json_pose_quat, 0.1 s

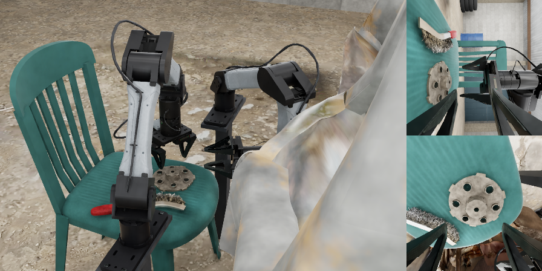R -78 71 477, 1 -1 -100, 48 88 -1, 82. L 32 75 501, -91 -41 0, 0 0 100, 53. Camera 415 -1039 1296, -29 80 -52, 94 34 0
{"right": {"position": [-0.078, 0.071, 0.477], "rotation": [0.004, 0.246, 0.969, -0.004], "gripper": 0.082}, "left": {"position": [0.032, 0.075, 0.501], "rotation": [0.592, 0.595, -0.383, -0.385], "gripper": 0.053}}

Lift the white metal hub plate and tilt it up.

{"right": {"position": [-0.079, 0.071, 0.477], "rotation": [0.004, 0.241, 0.970, -0.004]}, "left": {"rotation": [0.593, 0.595, -0.382, -0.386], "gripper": 0.052}}
